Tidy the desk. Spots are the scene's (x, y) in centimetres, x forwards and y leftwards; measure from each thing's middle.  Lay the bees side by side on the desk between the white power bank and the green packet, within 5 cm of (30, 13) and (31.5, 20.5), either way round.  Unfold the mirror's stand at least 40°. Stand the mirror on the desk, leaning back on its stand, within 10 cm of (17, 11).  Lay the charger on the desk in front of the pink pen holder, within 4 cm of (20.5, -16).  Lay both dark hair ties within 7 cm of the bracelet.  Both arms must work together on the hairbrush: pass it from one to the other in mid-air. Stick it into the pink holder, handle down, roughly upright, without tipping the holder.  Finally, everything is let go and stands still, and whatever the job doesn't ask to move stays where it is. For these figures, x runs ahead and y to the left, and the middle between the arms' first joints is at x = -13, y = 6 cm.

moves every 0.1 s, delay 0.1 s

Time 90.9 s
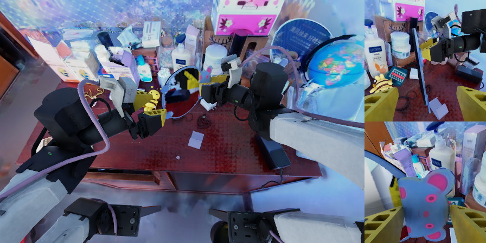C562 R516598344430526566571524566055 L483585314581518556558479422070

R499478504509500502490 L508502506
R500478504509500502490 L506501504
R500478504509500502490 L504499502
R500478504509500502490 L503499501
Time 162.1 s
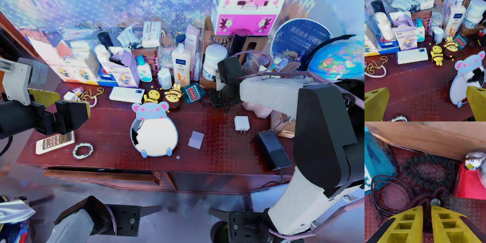C562 R535637353494588547599499513013 L432577311532558575594491466092

R499499503
R498498503
R498499503
R498499503
R499484500
R499470496
R500457491
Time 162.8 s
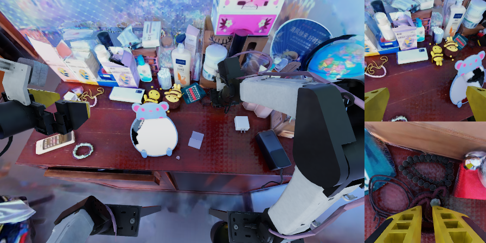C562 R535637353495589546599499513013 L432577311532558575594491466092

R501444488
R503434483503503501521
R506431477502506501521
R510434467500509501535
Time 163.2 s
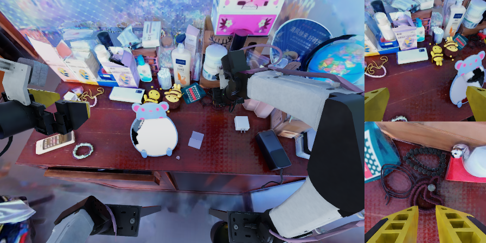C562 R536627347495590543599499512027 L432577311532558575594491466092

R513439460498511501524
R515441455496513500537
R516442454496513499525
R511456468498510499513
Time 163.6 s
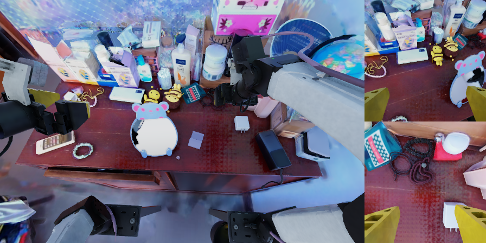C562 R540612335498592540600501503073 L432577311532558575594491466092

R508470480499507499500
R504483491500505500500
R502486497502503500500
R501484501504502500500
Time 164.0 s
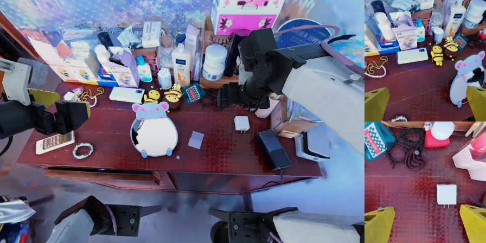C562 R542607329501594535600500497079 L432577311532558575594491466092

R500484503505502500500
R500484503505502500500
R500483504505502500500
R500483503505502500500
R500483504505501500500
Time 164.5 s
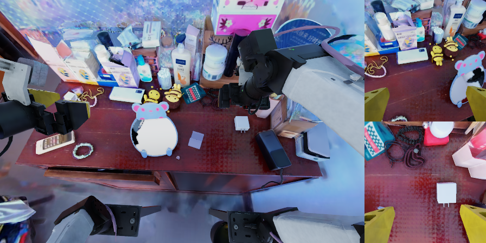C562 R542607328501594534600500497079 L432577311532558575594491466092

R500483504505501500500
R500483504505501500500
R499483504506501500500
R499483505506501500500
R499483505506501500500
R500483505506501500500
R500483505506501500500
R500483505506501500500
R499483505506501500500
R499483505506501500500
R499483505506501500500
R499483505506501500500
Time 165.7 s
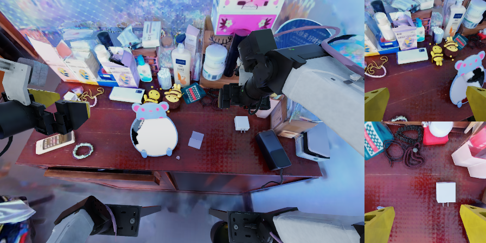C562 R543607328502594534600499496079 L432577311532558575594491466092

R499483505505501501500
R499483505505501501500
R498484504505501501500
R498486503505501501500
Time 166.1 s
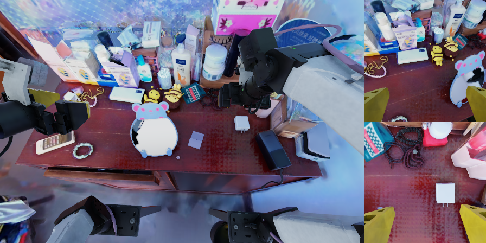C562 R543606328502594535600499496079 L432577311532558575594491466092

R499486502504501501500
R499486502504501501500
R499486503504501501500
R499486503505501501500
R499486503505501501500
R499486503505501501500
R499486503505501501500
R499486503504501501500
R499488503504501500500
R499490502503500500500
R499494501
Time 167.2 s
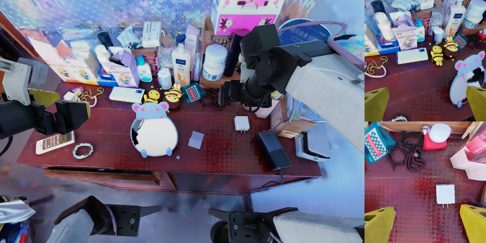C562 R543604329502593537600500495079 L432577311532558575594491466092

R499495501
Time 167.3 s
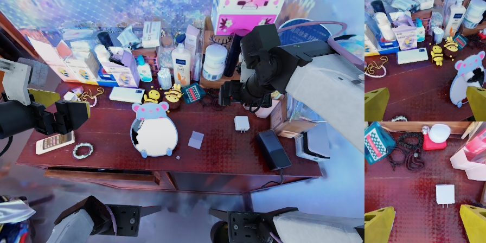C562 R543604329502593537600500495079 L432577311532558575594491466092

done
